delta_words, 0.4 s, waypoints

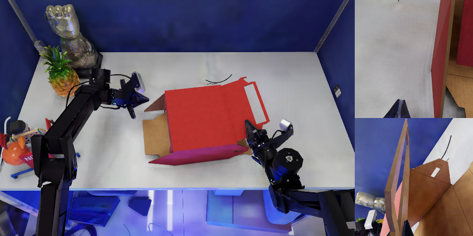R 216 703 408, -32 9 94, 41 91 6, 3. L -113 796 566, 80 52 29, 32 2 -95, 0. Camera 846, 0 85 52, 100 0 0

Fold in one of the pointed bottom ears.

R right 3 up 1 away 1 cw 1 close 3 L right 7 down 9 near 5 tipnear 1 cw 2 tipright 2
